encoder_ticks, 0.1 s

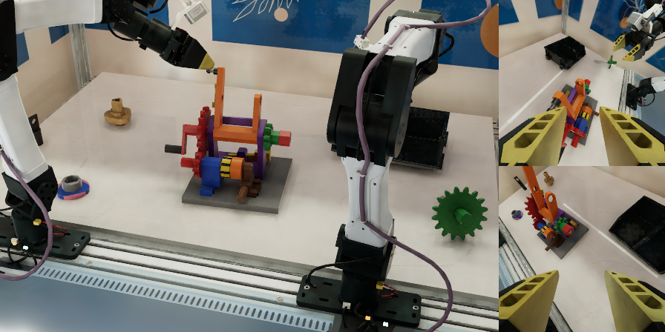R joints -10 71 68 -66 -38 -45, 267 -245 225, 39 56 -73, 71 -69 -14, 61. L joints -22 82 73 -34 42 12, 305 57 269, 25 -82 -51, -84 -45 30, 42. Camera -816 -344 756, 82 23 -52, 27 -96 0
1931,2851,2824,1302,1617,1536,61,1792,2981,2877,1664,2526,2182,42

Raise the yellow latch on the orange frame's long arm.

1934,2832,2822,1321,1655,1506,62,1797,3000,2862,1643,2479,2152,42
